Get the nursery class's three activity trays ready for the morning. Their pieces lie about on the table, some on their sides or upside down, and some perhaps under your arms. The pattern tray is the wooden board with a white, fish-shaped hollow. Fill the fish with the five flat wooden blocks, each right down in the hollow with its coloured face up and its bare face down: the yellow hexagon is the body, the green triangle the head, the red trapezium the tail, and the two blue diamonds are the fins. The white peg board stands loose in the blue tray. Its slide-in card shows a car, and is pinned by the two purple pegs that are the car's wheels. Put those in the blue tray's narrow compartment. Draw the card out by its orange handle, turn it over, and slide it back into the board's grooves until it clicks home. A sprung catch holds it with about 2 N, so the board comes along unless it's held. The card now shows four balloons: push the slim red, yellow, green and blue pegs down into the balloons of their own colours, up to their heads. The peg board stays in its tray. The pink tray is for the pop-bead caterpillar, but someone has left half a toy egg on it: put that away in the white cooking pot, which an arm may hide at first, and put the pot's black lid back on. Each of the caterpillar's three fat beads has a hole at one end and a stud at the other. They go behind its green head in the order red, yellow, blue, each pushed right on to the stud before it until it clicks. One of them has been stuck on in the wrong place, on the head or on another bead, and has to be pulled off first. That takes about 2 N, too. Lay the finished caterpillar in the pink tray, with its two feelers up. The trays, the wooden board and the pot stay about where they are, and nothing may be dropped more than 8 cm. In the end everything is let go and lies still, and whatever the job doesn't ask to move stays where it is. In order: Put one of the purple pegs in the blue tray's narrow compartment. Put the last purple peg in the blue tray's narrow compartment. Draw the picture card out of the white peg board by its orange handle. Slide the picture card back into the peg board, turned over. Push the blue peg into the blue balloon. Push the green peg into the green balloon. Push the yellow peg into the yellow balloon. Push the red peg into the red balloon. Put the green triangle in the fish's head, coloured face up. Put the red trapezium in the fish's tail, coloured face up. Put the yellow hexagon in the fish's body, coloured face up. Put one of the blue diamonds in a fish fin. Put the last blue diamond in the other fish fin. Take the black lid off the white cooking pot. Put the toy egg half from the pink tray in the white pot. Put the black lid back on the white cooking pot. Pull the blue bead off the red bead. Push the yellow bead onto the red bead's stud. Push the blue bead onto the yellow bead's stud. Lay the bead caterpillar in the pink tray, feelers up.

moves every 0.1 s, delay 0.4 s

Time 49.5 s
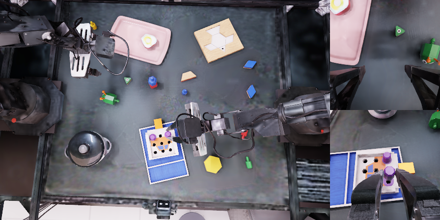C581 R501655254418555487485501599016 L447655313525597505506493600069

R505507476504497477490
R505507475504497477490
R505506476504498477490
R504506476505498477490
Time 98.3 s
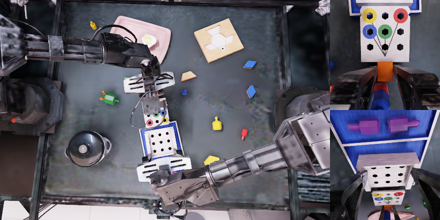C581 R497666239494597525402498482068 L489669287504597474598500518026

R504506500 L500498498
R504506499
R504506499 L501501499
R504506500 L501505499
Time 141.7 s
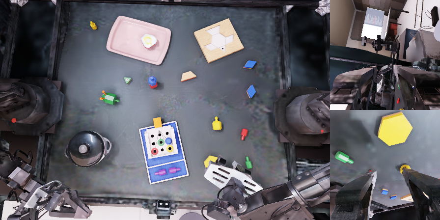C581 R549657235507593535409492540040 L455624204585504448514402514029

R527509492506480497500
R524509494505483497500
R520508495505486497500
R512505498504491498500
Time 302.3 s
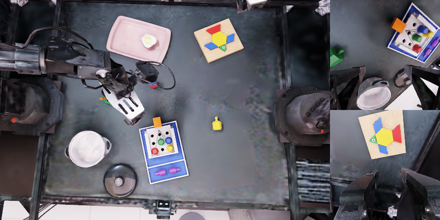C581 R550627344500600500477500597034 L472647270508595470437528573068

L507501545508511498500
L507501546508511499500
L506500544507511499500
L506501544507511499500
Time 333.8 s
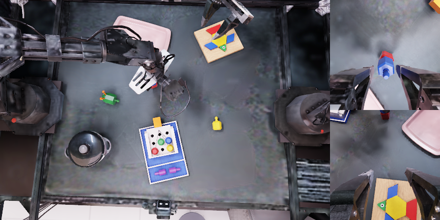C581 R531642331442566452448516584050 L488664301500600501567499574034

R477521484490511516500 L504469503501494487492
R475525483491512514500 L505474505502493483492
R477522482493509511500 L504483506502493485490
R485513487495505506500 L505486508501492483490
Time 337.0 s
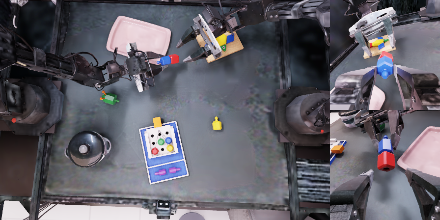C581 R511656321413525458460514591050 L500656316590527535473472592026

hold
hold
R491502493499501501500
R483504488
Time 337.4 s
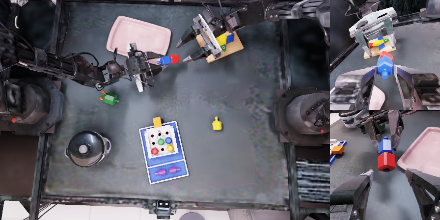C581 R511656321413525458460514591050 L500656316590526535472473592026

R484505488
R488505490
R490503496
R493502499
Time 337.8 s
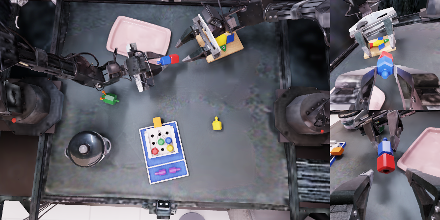C581 R509656320412524458461515591050 L500656316590526535472473592026

R496502499
R499500501
hold
hold
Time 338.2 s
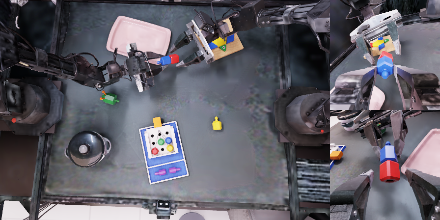C581 R505658317412524458461516591050 L500656316590526535472473592026

hold
R500500501501500501492
R500500500500500501492
R500500500500500501484
R501500500500500500484
R500501500500500500484
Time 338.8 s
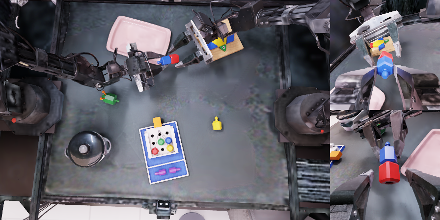C581 R504658317412524458461515591048 L500656316590526535472473592026

R501501500500500500484
R501500500500500500492
R501501500500500500492
R505502502500500500492
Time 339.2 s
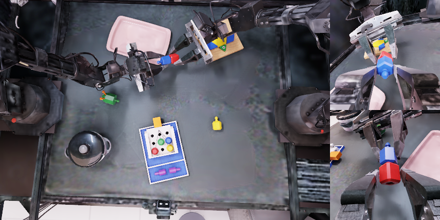C581 R504658317412524458461514591032 L500656316590526535472473592026

R509503504
R509503503
R511505504
R513506505
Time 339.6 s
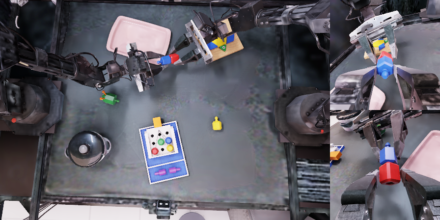C581 R504658317412523458461514591031 L500656316590526535472473592026

R513506504
R512505504
R511505503
R512504503
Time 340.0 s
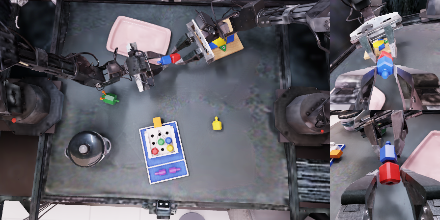C581 R506658318412523458460513591031 L501656316590526535472473592026

R510504502
R507503501
R504503500 L500501498
R504503499
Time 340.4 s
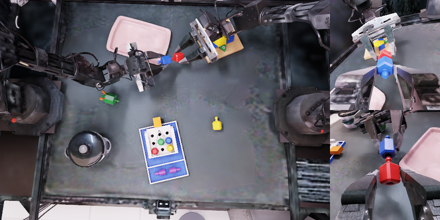C581 R509659319412523458460513591031 L501656316590526535472473592026

R503502500
R503502500
R502501501
hold
hold
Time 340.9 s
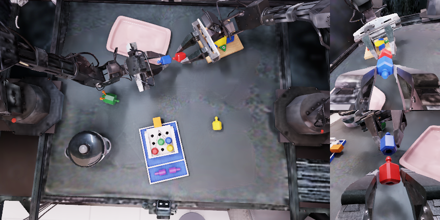C581 R510659319412523458460514591031 L501656317590526535472473592026

hold
hold
hold
R510498505 L489496494498500502490
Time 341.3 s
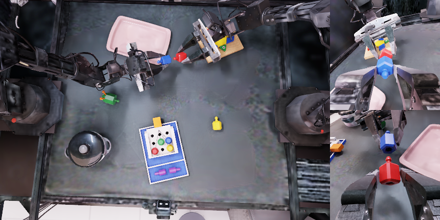C581 R511660319412524458461514591031 L501656317590526535472473592026

R520495510 L480489488497501503490
R518495510 L487484485494503508490
R508494506 L498484486491504512490
R501494500 L504491488490504516490
R498494498 L509494488490505517490
R498494498 L510496489491505517490
R498494498 L510498489492505517490
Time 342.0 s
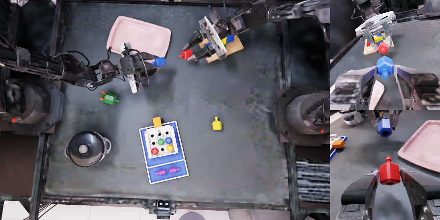C581 R516660322412524459461516591031 L495654314588535533475475594026

R499495499 L510499490493504518490
R499498498 L510499491494504518490
R499498498 L510499491494504518490
L509501491494504518490
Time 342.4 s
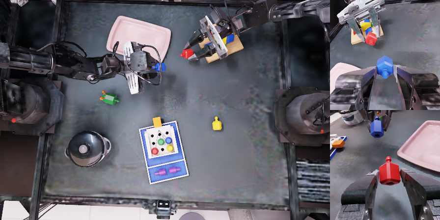C581 R517660323412524459461515591031 L496656309578558522485482597026

L508502491494504519490
L509503491495504520490
L509503492496504520490
L509502492496503520490
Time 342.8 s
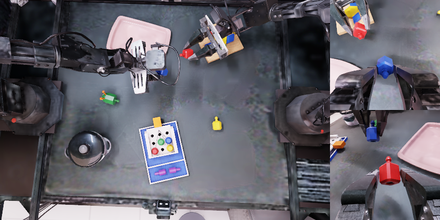C581 R516659322412524458461514591031 L497657306563577514493488599026

L509502492496503520490
L508502492497503520490
L508505491497504520490
L509505491498504519490
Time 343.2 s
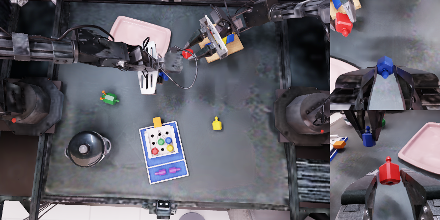C581 R516659322412524458461514591031 L498660303541591506500493600026

L508509493498503514490
L507510495499501508490
L507509497500501504490
L507506499
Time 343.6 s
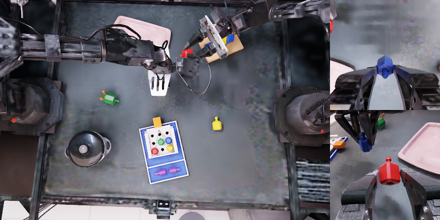C581 R516659322412524458461514591031 L499663300516599501505498600026

L506504499501500501490
L507502499
L507501499500501500490
L507501499
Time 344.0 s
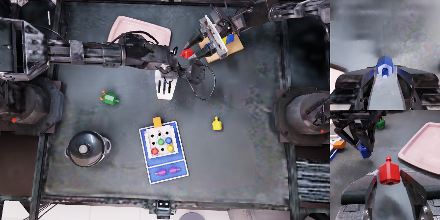C581 R516659322412524458461514591031 L500668298504600499507500600026

L506500499500500500490
L506500500
L507498500
L506497500
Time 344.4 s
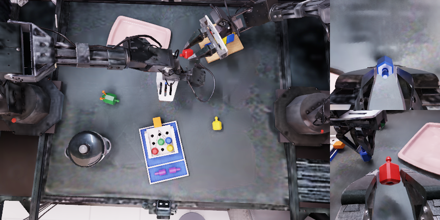C581 R516659322412524458461514591031 L500671298501600499507500600026

L506498499
L506497499
L506497499
L505497499
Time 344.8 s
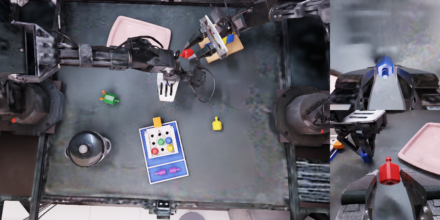C581 R516659322412524458461514591031 L500672298501600499507501600026

L504497500
L504497499
L502498500
L501498500
L500499500
hold
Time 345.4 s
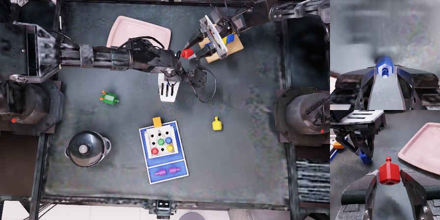C581 R516659322412524458461514591031 L501672297501600499507500600026

hold
hold
L500499501500500501514
L500499501500500501508
L500500501500500500505
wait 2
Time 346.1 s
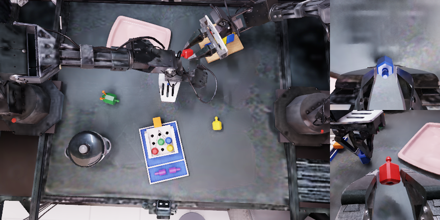C581 R516659322412524458461514591031 L501671297501600500507500600027

L498502500
L500487500
L502472499
L518463488502499493532
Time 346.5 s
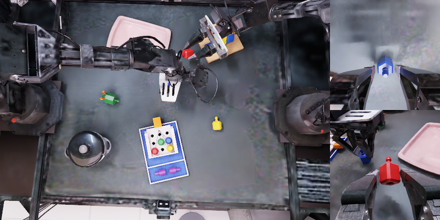C581 R516659322412524458461514591031 L502671297502600500507500600034

L534457479505499484532
L541467471505499482520
L541476468503499483500
L537484473502498485500
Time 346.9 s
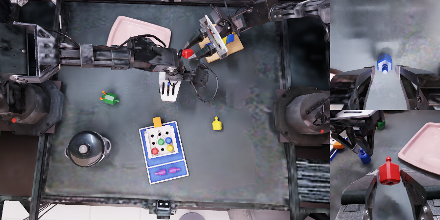C581 R516659322412524458461514591031 L502668297500600500506500600040

L536489475501497485500
L536494476501497486500
L536496475501498487500
L536498474500498487500
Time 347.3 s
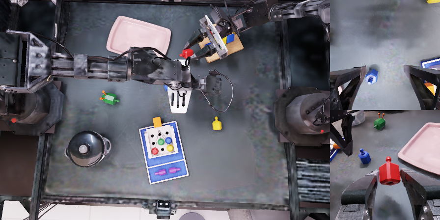C581 R516659322412524458461514591031 L513660288517598504504495600065

L536498474499497487500
L533498476498498488500
L524498482499499491500
L520502487499499494500
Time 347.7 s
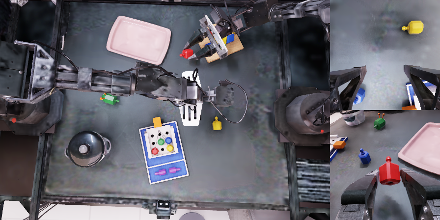C581 R516659322412524458461514591031 L525658279532595505498495600065

L518504488499499495500
L516504489499500495500
L515502490499500496500
L512501491499500496500
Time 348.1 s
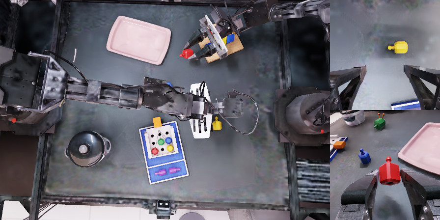C581 R516659322412524458461514591031 L534659271543590505495497600065

L510501493500500497500
L509499493500500497500
L509498494
L508498494
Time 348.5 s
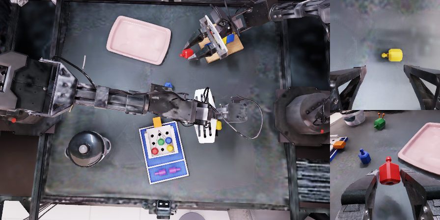C581 R516659322412524458461514591031 L539661268546589504494499600065

L508498494500500497500
L507499495
L506497496
L505496496
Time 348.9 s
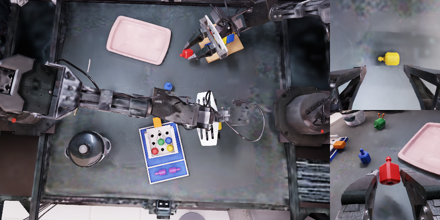C581 R516659322412524458461514591031 L541663266547588504494499600065

L504496497
L504494498
L503495498
L503495498
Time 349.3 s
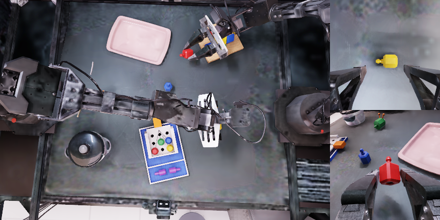C581 R516659322412524458461514591031 L542664265548588504493499600065

L502495499
L502497498
L502496499
hold
L500498501
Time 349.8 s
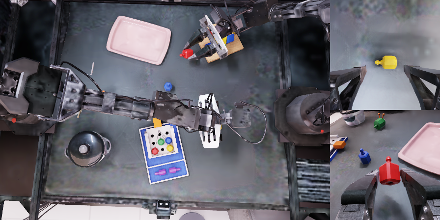C581 R516659322412524458461514591031 L542663265548587504494499600065

hold
hold
hold
hold
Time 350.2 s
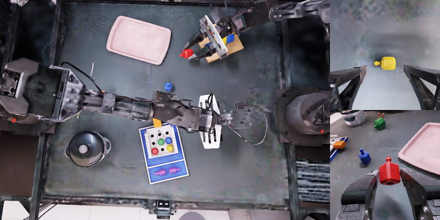C581 R516659322412524458461514591031 L543663265549587504494499600065

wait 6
L503514503
L508528503
L506527504
L505522502
L505515503
L505511504
L503508504
L503505504
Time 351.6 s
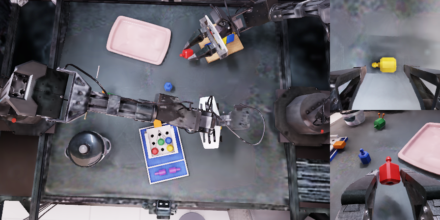C581 R516659322412524458461514591031 L544668264549587503494499600065

L502505503
L503504503
L502505503
L501504503499499500492
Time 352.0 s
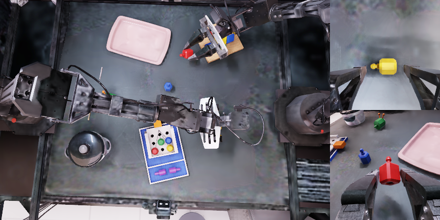C581 R516659322412524458461514591031 L545670264549587503494499600065

L501502503499499500492
L501502504499499500484
L500501502500500500484
L500499500500500500484
L500500499500501500484
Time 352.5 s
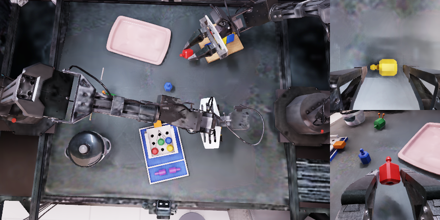C581 R516659322412524458461514591031 L545671264549587503494499600060

L500499500500500500484
L500498499500500499492
L500499499500500500492
L498484501500499500492
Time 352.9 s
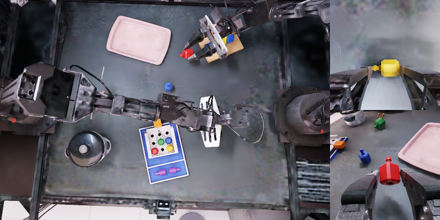C581 R516659322412524458461514591031 L545672265549587503493500600045

L494470502500497500490
L486463507499490499490
L478462512499485499490
L472474514500482499490
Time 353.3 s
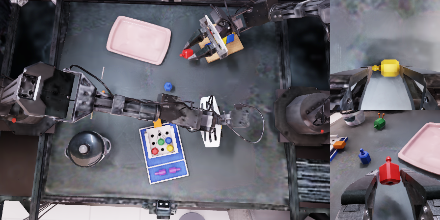C581 R516659322412524458461514591031 L545672265549587503493500600044

L470485515500481500490
L470490516501481500490
L470493514501482500490
L468494514502482500490
